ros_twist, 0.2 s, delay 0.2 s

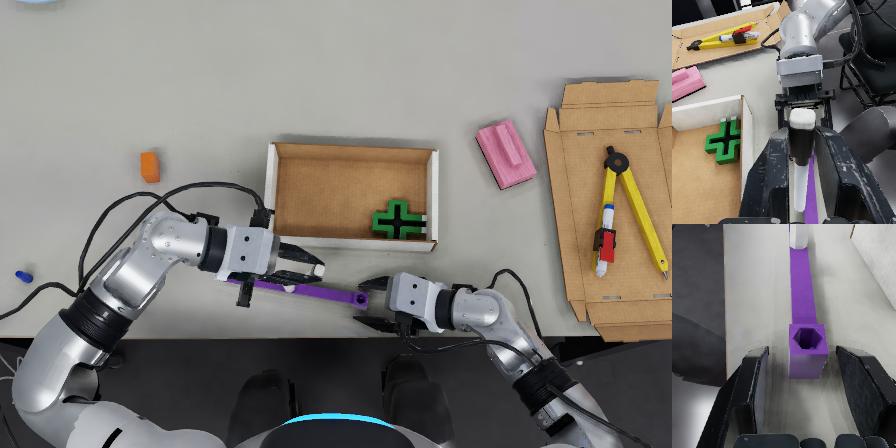R 224 -27 14, 13 88 -46, 99 -15 0, 40. L 235 37 154, -9 -91 -40, -98 14 -11, 14. Camera 60 6 938, 28 1 -96, 3 -100 0

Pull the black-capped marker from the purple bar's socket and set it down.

right_twist: {linear: {x: 0.000, y: 0.000, z: 0.000}, angular: {x: 0.00, y: 0.00, z: 0.00}}
right_gripper: {position: 0.040}
left_twist: {linear: {x: 0.013, y: 0.118, z: -0.008}, angular: {x: 0.49, y: -0.32, z: -0.33}}
left_gripper: {position: 0.000}
